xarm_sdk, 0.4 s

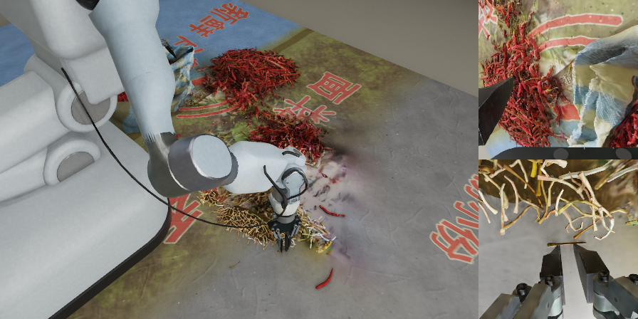R 171 -538 12, -11 -17 -98, 85 -52 0, 14. L 379 218 202, 39 -43 -81, -65 49 -58, 101. Camera -344 -845 990, 51 48 -72, 69 -73 0
right.set_servo_cartesian([170.5, -537.6, 12.5, -179.8, 11.9, 58.6])
right.set_gripper_position(115)
left.set_servo_cartesian([379.4, 218.1, 201.8, -144.7, -5.0, -130.8])
left.set_gripper_position(847)

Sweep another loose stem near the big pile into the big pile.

right.set_servo_cartesian([171.0, -533.7, 19.3, -179.5, 10.8, 58.9])
right.set_gripper_position(121)
left.set_servo_cartesian([379.4, 218.2, 201.8, -144.7, -5.0, -130.7])
left.set_gripper_position(850)
